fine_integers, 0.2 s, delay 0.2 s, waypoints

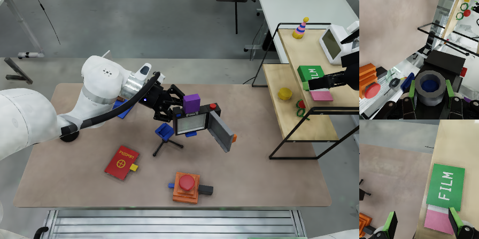R 426 -399 400, 53 20 -83, 30 -95 -4, 86. L 421 -33 246, -24 -88 -41, 31 -47 83, 47. Camera -2 3 879, 53 -2 -85, 0 -100 2
42588,-39920,40017,-28536,-4180,-8670,8609,42105,-3285,24566,20128,1724,-4553,4684

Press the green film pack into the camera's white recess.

43753,-41843,40134,-29413,-1921,-9190,8665,42109,-3273,24560,20205,1671,-4506,709
